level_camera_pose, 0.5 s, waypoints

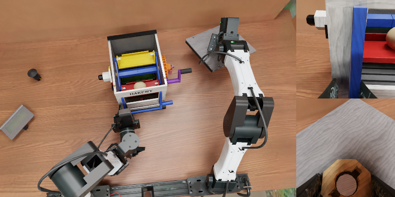R 298 785 526, 19 77 60, 96 -2 -28, 46. L -106 820 257, -18 12 98, 98 -2 18, 22. Camera 947, -1 94 34, 100 1 0
R574696381519577560596498472046 L474705314482512598598498518022

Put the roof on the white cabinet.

R562666377503572569600500495000 L475705315483511598598498518022
